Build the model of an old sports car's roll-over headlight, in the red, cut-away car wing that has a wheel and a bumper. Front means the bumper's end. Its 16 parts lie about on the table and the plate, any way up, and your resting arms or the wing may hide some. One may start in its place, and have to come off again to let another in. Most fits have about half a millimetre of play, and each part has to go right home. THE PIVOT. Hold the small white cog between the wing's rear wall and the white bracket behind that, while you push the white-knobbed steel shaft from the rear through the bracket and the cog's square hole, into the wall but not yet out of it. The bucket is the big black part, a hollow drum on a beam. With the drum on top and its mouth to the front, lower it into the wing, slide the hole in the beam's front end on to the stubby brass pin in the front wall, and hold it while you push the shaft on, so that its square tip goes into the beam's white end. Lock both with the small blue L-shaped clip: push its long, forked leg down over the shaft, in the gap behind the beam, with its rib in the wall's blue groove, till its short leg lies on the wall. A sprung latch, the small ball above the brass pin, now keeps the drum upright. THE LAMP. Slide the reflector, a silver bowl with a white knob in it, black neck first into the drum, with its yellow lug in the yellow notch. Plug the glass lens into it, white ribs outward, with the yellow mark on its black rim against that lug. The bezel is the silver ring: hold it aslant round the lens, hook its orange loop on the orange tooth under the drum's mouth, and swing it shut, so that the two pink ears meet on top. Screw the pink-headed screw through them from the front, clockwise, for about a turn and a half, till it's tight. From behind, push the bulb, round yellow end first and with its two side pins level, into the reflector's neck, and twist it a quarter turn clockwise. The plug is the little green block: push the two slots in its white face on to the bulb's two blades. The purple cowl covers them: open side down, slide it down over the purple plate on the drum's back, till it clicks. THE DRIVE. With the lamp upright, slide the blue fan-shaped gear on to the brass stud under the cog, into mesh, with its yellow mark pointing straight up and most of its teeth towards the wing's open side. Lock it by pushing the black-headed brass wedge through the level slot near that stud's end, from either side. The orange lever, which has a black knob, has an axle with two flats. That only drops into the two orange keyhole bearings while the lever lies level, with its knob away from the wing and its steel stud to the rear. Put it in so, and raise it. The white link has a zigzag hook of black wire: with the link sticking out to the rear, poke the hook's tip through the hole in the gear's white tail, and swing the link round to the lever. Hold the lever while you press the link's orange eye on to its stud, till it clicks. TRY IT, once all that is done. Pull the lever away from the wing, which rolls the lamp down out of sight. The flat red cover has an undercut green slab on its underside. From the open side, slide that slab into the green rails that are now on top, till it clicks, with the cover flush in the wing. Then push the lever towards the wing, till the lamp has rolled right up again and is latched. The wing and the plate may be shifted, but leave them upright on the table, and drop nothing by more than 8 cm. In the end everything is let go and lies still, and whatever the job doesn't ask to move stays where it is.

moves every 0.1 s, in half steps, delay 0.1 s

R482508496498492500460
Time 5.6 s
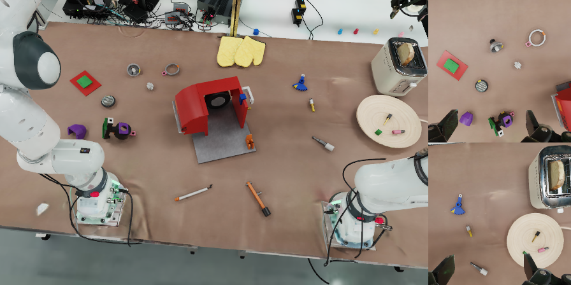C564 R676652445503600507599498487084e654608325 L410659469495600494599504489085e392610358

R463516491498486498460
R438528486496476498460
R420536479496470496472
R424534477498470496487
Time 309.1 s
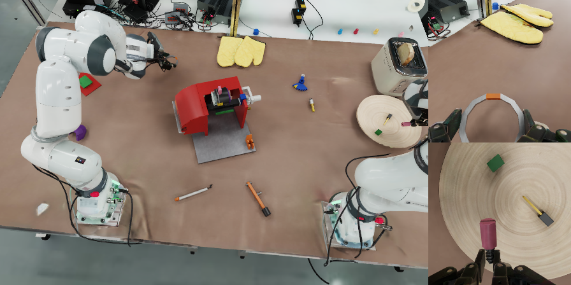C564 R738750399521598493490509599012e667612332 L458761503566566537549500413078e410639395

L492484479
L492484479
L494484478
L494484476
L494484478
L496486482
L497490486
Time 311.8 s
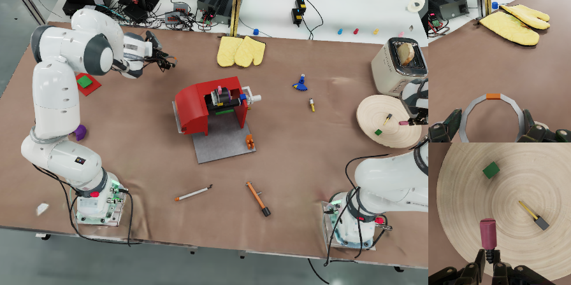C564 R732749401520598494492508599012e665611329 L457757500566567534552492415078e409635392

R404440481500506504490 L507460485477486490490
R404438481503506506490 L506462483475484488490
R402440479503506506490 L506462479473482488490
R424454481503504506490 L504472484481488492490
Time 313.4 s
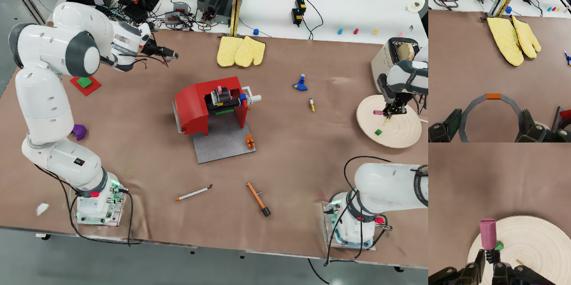C564 R688726398506600492498508600012e652607300 L463738488570568522568447449078e406623380

R413452492497502516490 L513464469481488492490
R409450492496502518490 L515462464479486490490
R401444493494502521490 L516460460477484490490
R417450496496500516490 L515464468483488492490
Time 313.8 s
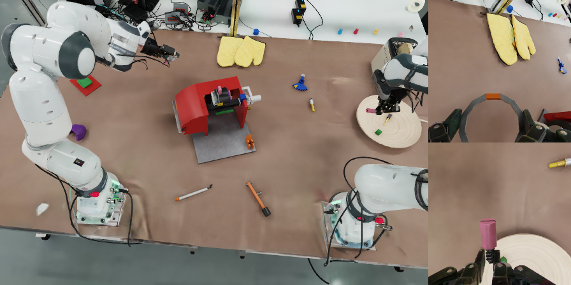C564 R679722397500600490499510600012e651608296 L465734483571567520569440459078e405621376

R415448498494500519490 L515462464481488492490
R411446496492500521490 L517462462479486492490
R401442495490498523490 L518458458477484490490
R416450500492498519490 L517464466483488492490
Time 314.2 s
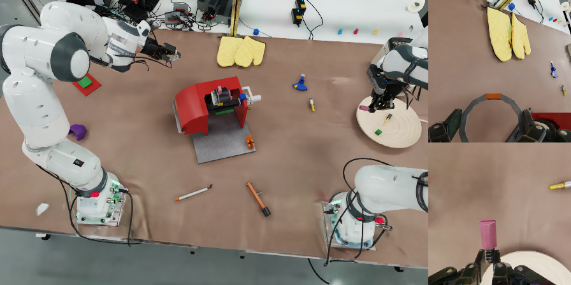C564 R667716396492599486497514599012e651608294 L468730477573567517569432473078e404617371

R414448500490498519490 L519462462483488492490
R407446497488498519490 L518462460481486490490
R399442495486496521490 L522460456477484490490
R416450500488496517490 L519464464483488492490
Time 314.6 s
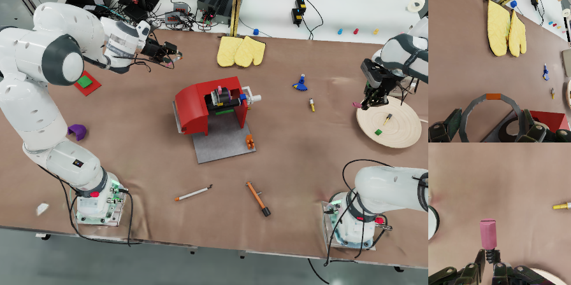C564 R657711395487597482496518598012e651608294 L470726472574565515567428484078e402615367

R414450502486494517490 L521462462483486492490
R408450503482494520490 L522462460481486490490
R398448503478494522490 L524458454477484490490
R414458508482494518490 L521464464483486492490
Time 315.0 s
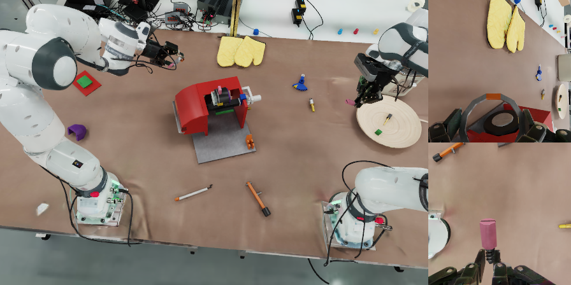C564 R645703393480595474492524597012e651608295 L473722464576564513564423500078e400612361

R415458510480492518490 L523462462483486492490
R409458511476492518490 L522462460483484490490
R398450507472490521490 L526460455479482488490
R415458512477492516490 L523464466485486489490
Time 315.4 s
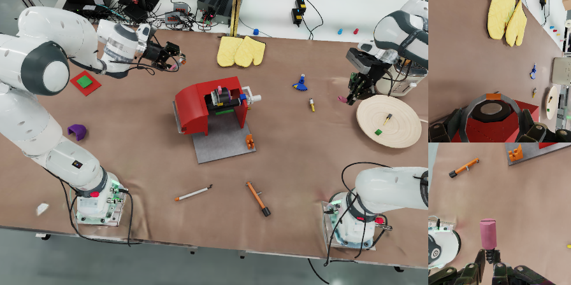C564 R636699392477591467488531594012e652607299 L475719458577563511562422511078e398611357

R411456512475490516490 L523462466483484490490
R407454511473488517490 L525460466483482488490
R398448507469486517490 L531458461479480486490
R413456510473488515490 L527462469485482487490
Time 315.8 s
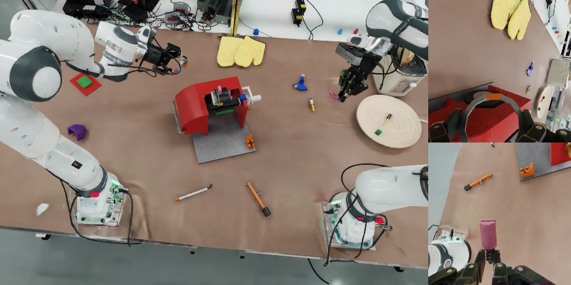C564 R624693392474585455481541589012e651607307 L478715450579561509557422526078e396609351

R413454512473488513490 L530458459481478486490
R411454510471486513490 L535454449474474484490
R427460509475490512490 L529460461479478486490
R445470511483492512490 L530458455477474486490
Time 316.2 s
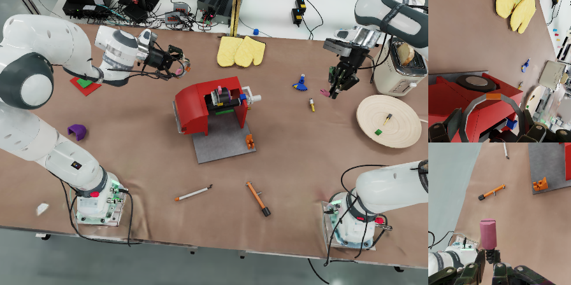C564 R614688391475579445475550583012e650607315 L483712442581558507550424541078e394608346

R465480511489496511490 L532458451472470484490
R475484508493498511490 L537458442466466483490
R478482504493500511490 L538460434464466483490
R478482504493500511490 L536462434464466483490
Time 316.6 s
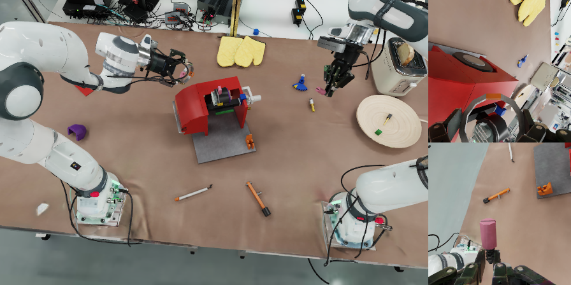C564 R612688392475578443474552582012e649607319 L488708432584553507539431560078e391607340

R478482504495500509490 L532464439462464483490
R478482504495500509490 L531470443462464483490
R478484504495500509490 L529474447462464483490
R478484504495498511490 L528480451462464481490
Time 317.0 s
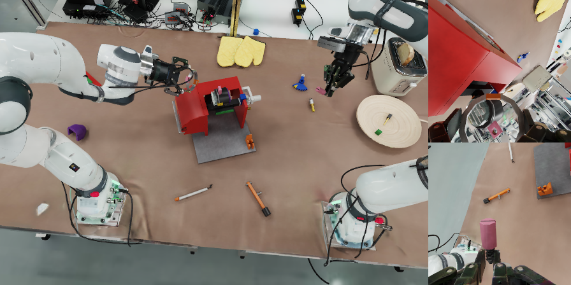C564 R612688392475578443474552582012e649607319 L493706421587548508524444579078e387607333

R478484504495498511490 L526486455462464481490
R478484504495498511490 L525492462462464483490
R478484504495498511490 L521496466460466484490
R478484504495498511490 L520502472460466484490
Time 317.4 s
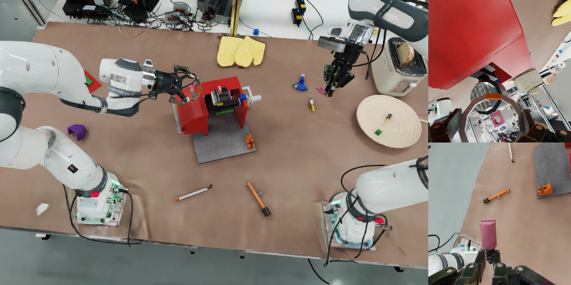C564 R612687392475578442474552581012e649607319 L496707412590543511506462592078e386607330

R482486506495498509490 L518506478460466484490
R488492505497498506490 L515514485460466484490
R494498505 L513520489460466484490
L512522497465468487490
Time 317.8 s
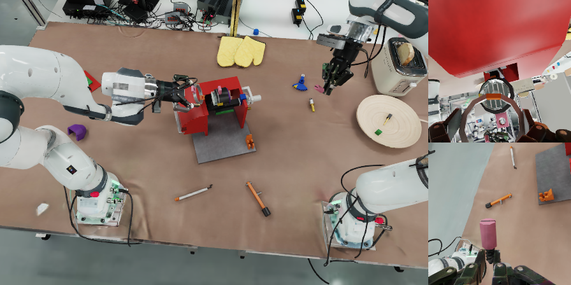C564 R610686393473576441473553581012e649608320 L498710408591538516490483598078e386607329

L512524503469474489490
L513516509479482492490
L515510515489488495490
L522508518496492496490
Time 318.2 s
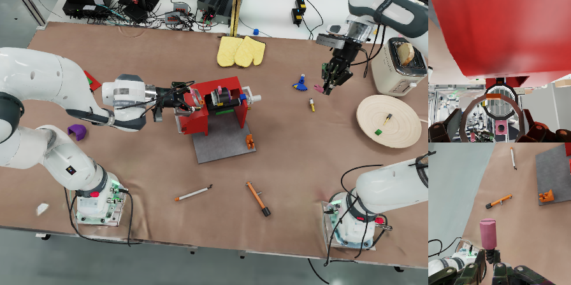C564 R610686393472576441472553580012e649608321 L497713406591537520480497598078e386607330

L526510520498494498490
L534518521
L540526522
L549532528
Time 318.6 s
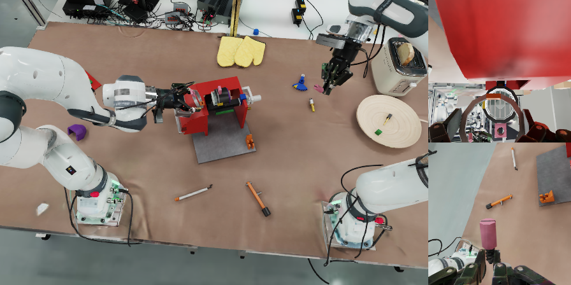C564 R609686393472576441471553580012e649608321 L498714406591537520479499598078e387607331

L553536531
L547530532506496499490
L545528532506496499490
L543524532506496499490
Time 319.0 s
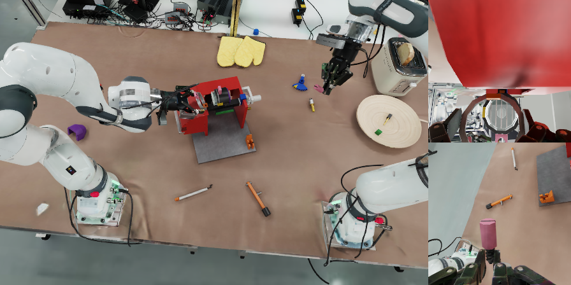C564 R610686393472575441471553580012e649608321 L501718406591537519479500598078e391607335

L541520530506496499490
L541518530506496501490
L535518527506496501490
L534522525504496502490
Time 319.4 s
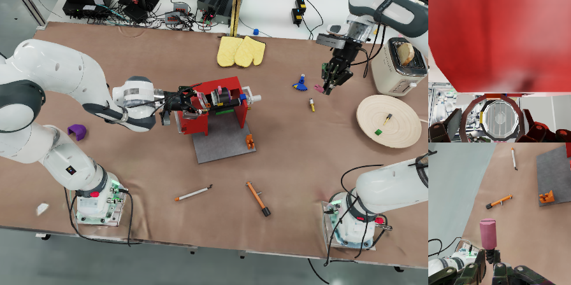C564 R610686393472575441471553580012e649608321 L504720407591536519479500598078e395607338

L534522525504496502490
L537520527506496501490
L532518525506496501490
L528518523506496501490
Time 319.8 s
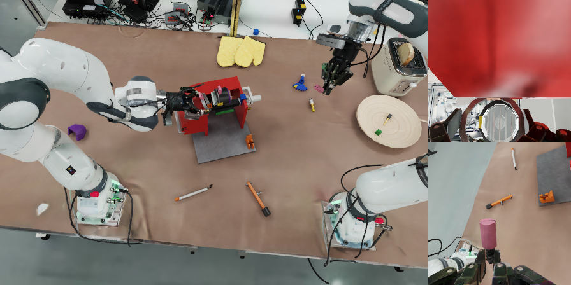C564 R610686393472575441471553580012e649608321 L505721408591536519479500598078e396607340

L524516522504496502490
L522512522506496501490
L522510522506496501490
L522508522506496501490
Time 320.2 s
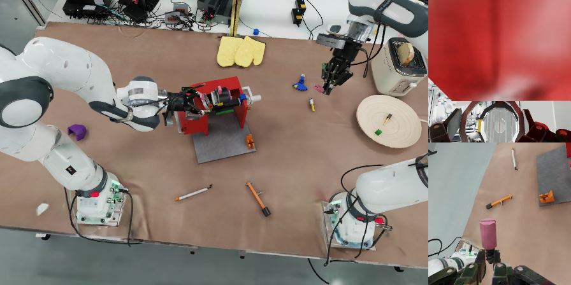C564 R610686393472575441471553580012e649608321 L506722408591536519479500598078e398608341

L522508522506496501490
L522508522506496501490
L522508522506496501490
L522508522506496501490
L522508522506496501490
L520508520
L514508517
L505508512
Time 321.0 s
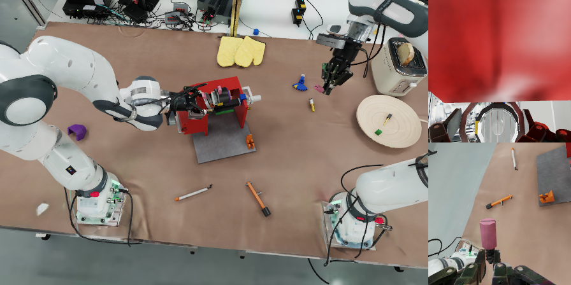C564 R610686393472575441471553580012e649608321 L509722410591536521479497598078e400608343

L497504506
L492498503
L490496501
L490496499
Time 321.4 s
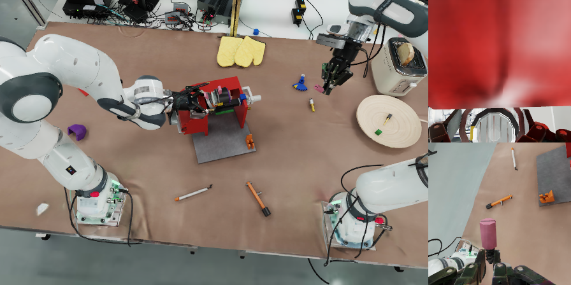C564 R610686393472575441471553580012e649608321 L510723411591536521478497598078e401608345

L490496499
L490496499
L490496499
L490496499
L490496499
L490496499
L492496497
L492496497
L492496497
L492496497
L491496495
L493496495
L493496495
L493496495
L493496495
L493496495
L493496495
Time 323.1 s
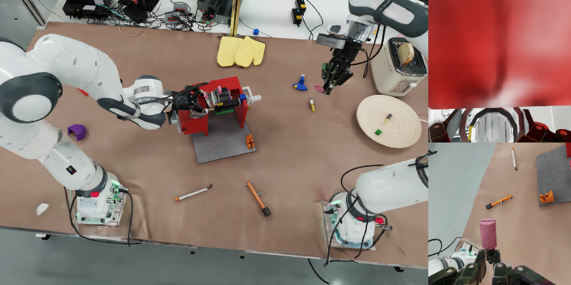C564 R610686393472575441471553580012e649608321 L510723411591536522478497597078e401608345

L493496495
L495496494
L497496494
L497496494
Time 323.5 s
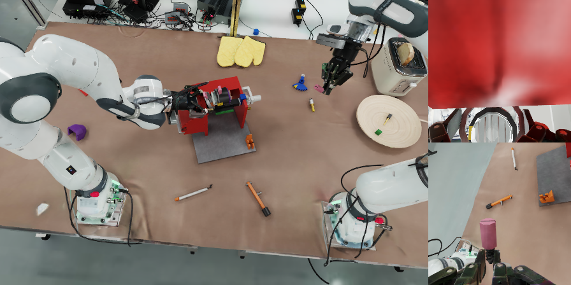C564 R610686393472575441471553580012e649608321 L509723411590537522478497597078e401608344

L499496494
L499496494
L499496494
L499496494
L499496494
L504498496498500496490
L508498497
L514498499
L520498500499500494490
L526498504
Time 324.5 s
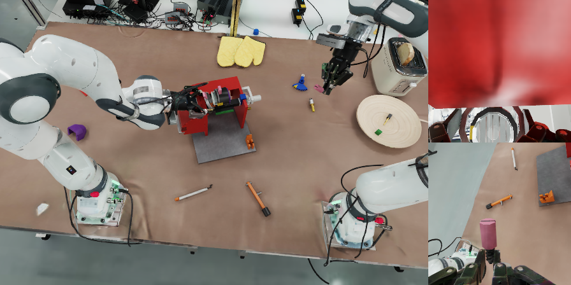C564 R610686393472575441471553580012e649608321 L509723411590537522477497597078e401608344

L529498505
L531498509
L533500513
L538500515
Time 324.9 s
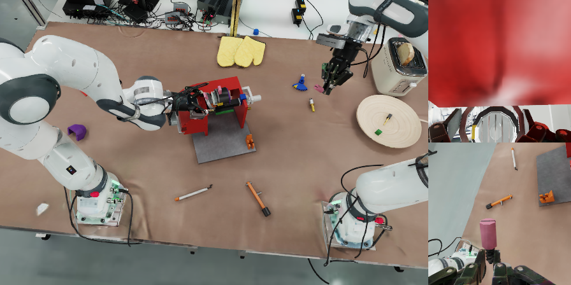C564 R610686393472575441471553580012e649608321 L510723410590537522477497597078e401608344

L534502515
L531506513
L527510514
L525510512
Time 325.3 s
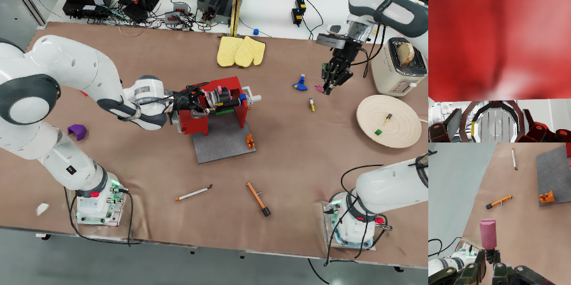C564 R610686393472575441471553580012e649608321 L511722410591536522477497597078e401608344

L525510512
L525510512
L525510512
L525512512
L525512512
L523508510
L517506506
L512504503
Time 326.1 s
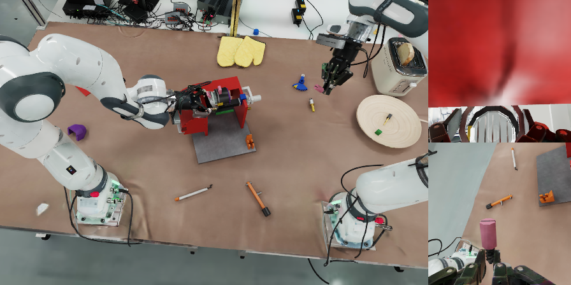C564 R610686393472575441471553580012e649608321 L513723412591536522477497597078e403609346

L510502501
L508500501
L508500501
L504502502
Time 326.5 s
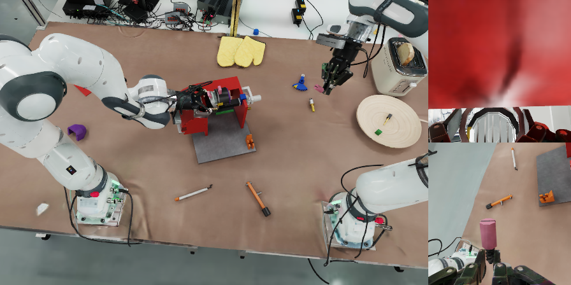C564 R610686393472575441471553580012e649608321 L514723412591535522477497597078e403609346

L504502502
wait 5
L502500502
L502498502
L500492502
L500488500
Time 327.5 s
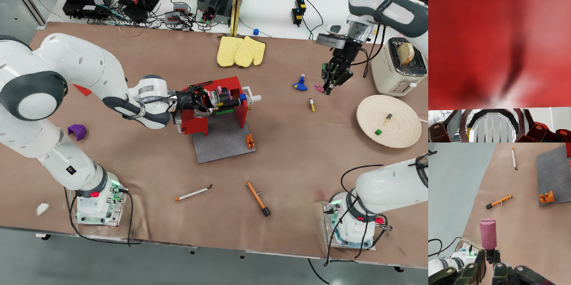C564 R610686393472575441471553580012e649608321 L514723412591535522477497597078e404609346

L500486500
L500484500
L496478500500500498490
L494472501
L494474499498500498490
L492474497494500497490
L490476499500500498490
L488476501506498499490
L488478497500500500490
L487478495492500497490
L488478497500498500490
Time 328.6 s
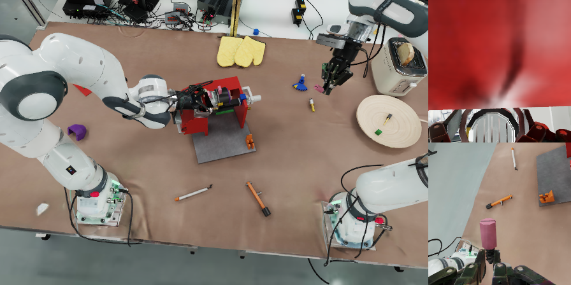C564 R610686393472575441471553580012e649608321 L514723412591535522477497597078e404609346

L486478501508498501490
L488478499504500502490
L490476497500500498490
L489476495
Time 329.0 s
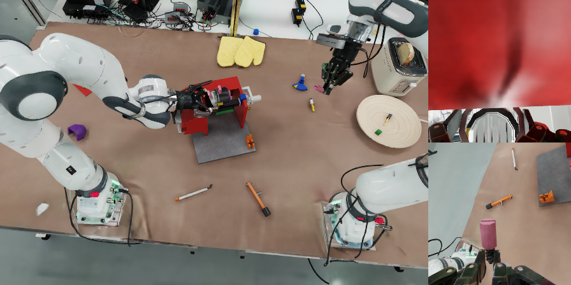C564 R610686393472575441471553580012e649608321 L514723412591535523477496597078e403609346

L489476495
L489476495
L489476495
L489476495
L491478495
L491480493
L491488493
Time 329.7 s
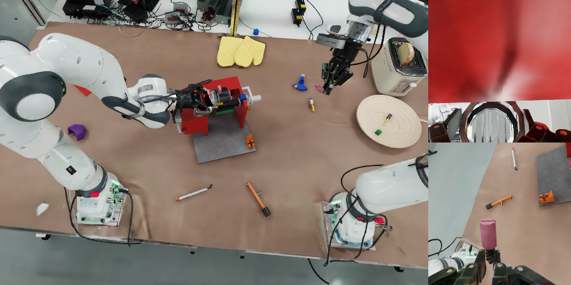C564 R610686393472575441471553580012e649608321 L513721413591534523476497597078e403609346

L493488493
L493488493
L493488493
L493488493
L493488493
L493488493
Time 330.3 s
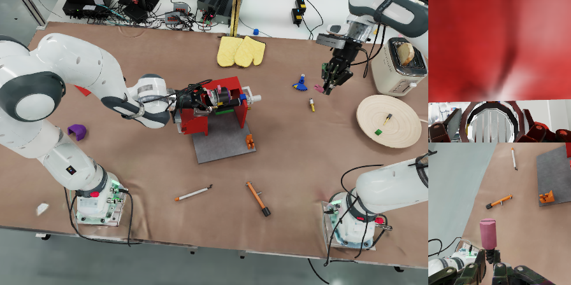C564 R610686393472575441471553580012e649608321 L513721412591534523476498597078e403609346

L493488493
L495488494
L495486494
L496486496
L495488494496500498490
L497488492489502495490
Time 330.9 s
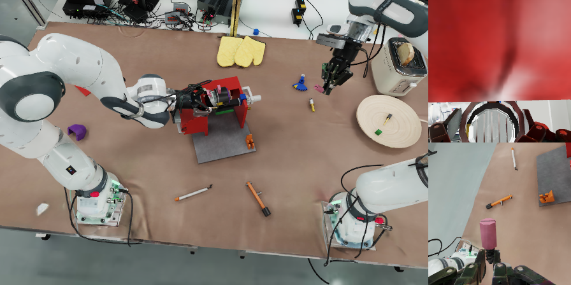C564 R610686393472575441471553580012e649608321 L513722412591535522477498597078e402609345

L497488492487502495490
L495488492489502495490
L496498496500500500490
L496498496508500501490
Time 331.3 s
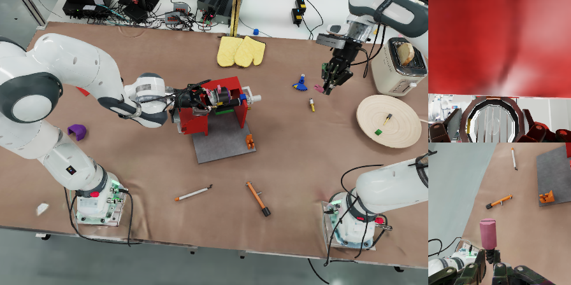C564 R610686393472575441471553580012e649608321 L513720412591535521477503597078e401608345

L496500496502500500490
L495500494496500498490
L496500496502500500490
L496498500508498501490
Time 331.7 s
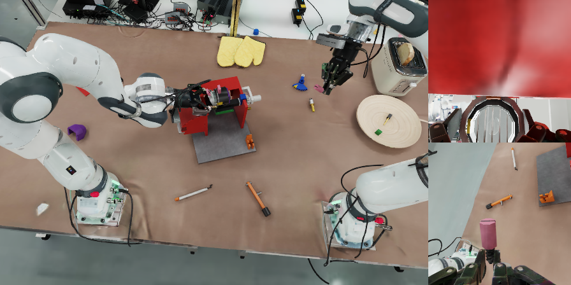C564 R610686393472575441471553580012e649608321 L513720412591535520477503597078e401608345

L498498498508500499490
L500496498504500500490
hold
hold
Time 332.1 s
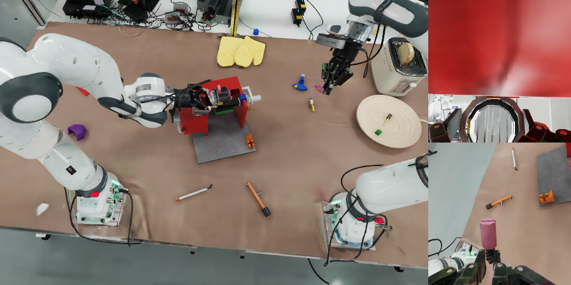C564 R610686393472575441471553580012e649608321 L513720412591535520477502597078e401608345

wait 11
L500496500500498504490
L502496500499498510490
L504496502498498522490
L506496501493498531490
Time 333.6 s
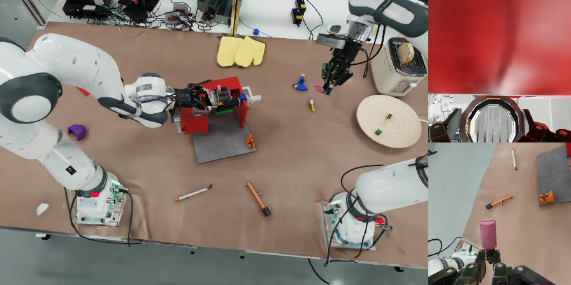C564 R610686393472575441471553580012e649608321 L513720412590538521477501597078e401608344

L508496503490500539490
L508496503488500543490
L508496503490500539490
L508498503491498533490
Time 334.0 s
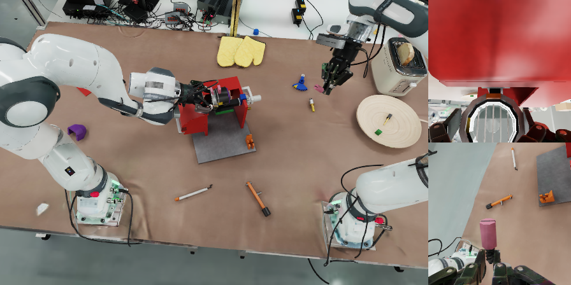C564 R610686393472575441471553580012e649608321 L514720412581557518478501598078e402608343

L510496503493498531490
L514496503493498531490
L516496499500498522490
L518494496507498511490
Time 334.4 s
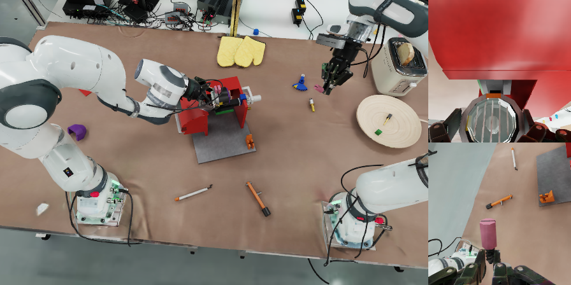C564 R610686393472575441471553580012e649608321 L514720412572568515478501598078e404608342

L518494496508500503490
L518494496
L516492503494500499490
L515492509486498495490
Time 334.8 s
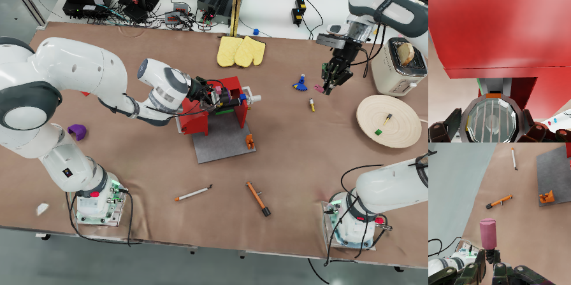C564 R610686393472575441471553580012e649608321 L515720412569570517478498597078e404609342

L513492509484498496490
L513490509487500493490
L515490507491500495490
L518490500502502496490
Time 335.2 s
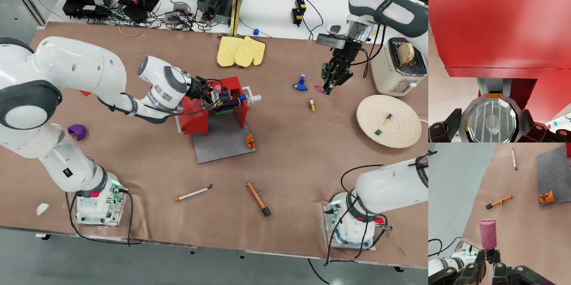C564 R610686393472575441471553580012e649608321 L515720412569571515476503597078e404609342

L522490496508504499490
L522490496510504499490
L522490498504502498490
L520490502500500496490
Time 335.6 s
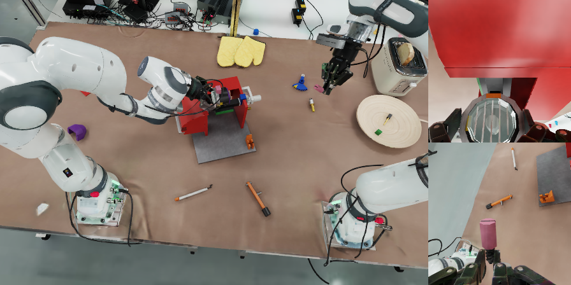C564 R610686393472575441471553580012e649608321 L515720412569571516478500597078e404609342

L520490502497500494490
L520490502497500494490
L520490502497500494490
L520490502497500494490
L520490502497500494490
L520490502
L520490502
L520490502
L520490502
L520490502
L520490502
